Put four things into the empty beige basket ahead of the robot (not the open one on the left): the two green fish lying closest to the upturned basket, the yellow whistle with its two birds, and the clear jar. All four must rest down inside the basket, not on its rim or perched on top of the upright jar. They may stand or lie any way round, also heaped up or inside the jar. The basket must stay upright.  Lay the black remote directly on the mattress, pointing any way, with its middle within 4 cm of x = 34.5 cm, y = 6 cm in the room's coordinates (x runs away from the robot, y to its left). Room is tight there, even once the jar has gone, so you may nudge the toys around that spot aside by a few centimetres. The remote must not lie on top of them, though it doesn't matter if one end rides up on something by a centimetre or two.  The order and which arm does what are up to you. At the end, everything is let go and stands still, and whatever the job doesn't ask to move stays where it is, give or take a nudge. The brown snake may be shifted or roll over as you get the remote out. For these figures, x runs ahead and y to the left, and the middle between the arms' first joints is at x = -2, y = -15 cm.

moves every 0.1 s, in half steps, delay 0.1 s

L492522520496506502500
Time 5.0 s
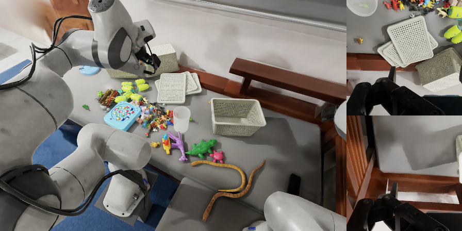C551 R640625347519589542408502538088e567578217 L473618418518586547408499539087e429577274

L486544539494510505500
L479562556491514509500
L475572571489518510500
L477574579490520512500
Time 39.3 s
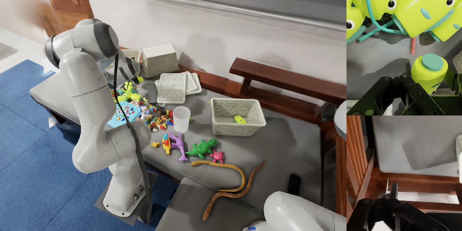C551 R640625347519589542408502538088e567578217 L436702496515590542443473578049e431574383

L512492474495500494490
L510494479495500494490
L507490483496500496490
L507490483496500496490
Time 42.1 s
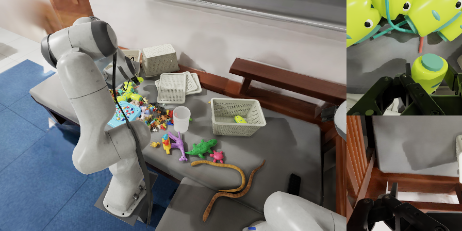C551 R640625347519589542408502538088e567578217 L438701493517590540442476578049e431572380

hold
L504466473
L511432445
L530416427496496502490
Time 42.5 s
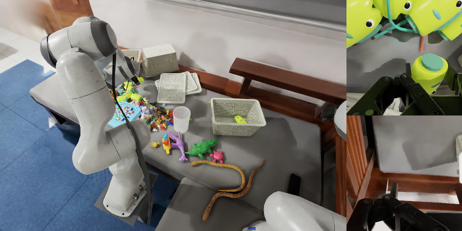C551 R640625347519589542408502538088e567578217 L438700492518590540442476578049e432570379

L544412415493490504490
L561428418490486503490
L573442423489480501490
L578452432489476501490
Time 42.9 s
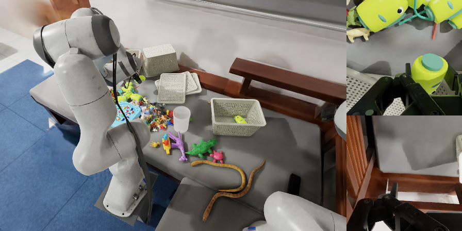C551 R640625347519589542408502538088e567578217 L446688481516591537440479577049e439561367

L558466451492480502490
L556472456492480502490
L555474459492478502490
L565474456490478503490
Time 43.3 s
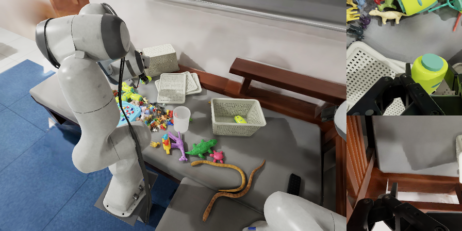C551 R640625347519589542408502538088e567578217 L457684473514593534434483573049e448556359

L552478469493482504490
L556478469495482503490
L560478468494480501490
L571480464492478502490
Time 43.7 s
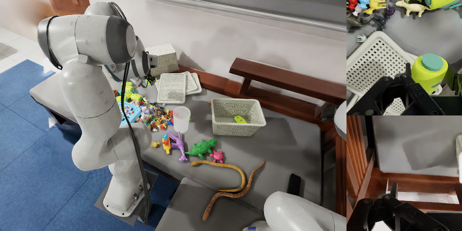C551 R640625347519589542408502538088e567578217 L466681468511594531428486568049e452554354

L581478461492478502490
L586476461492476502490
L588476462492476502490
L590476461492476502490
